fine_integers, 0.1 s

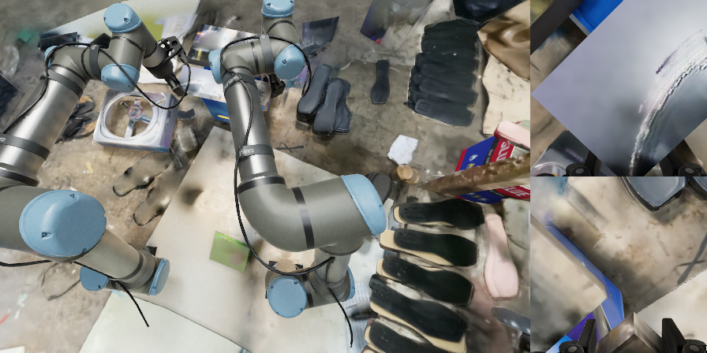R 685 -184 241, -7 7 -100, -80 -60 1, 58. L 664 148 242, 6 -7 -100, -80 -60 -1, 52. Camera 190 -261 980, 22 8 -97, 11 -99 -5
68545,-18427,24139,-27742,13938,1430,5768,66421,14850,24190,27796,-13805,1324,5240

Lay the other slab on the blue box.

68530,-17933,24170,-27682,13872,1463,4346,66349,14349,23988,27696,-13864,1407,4225
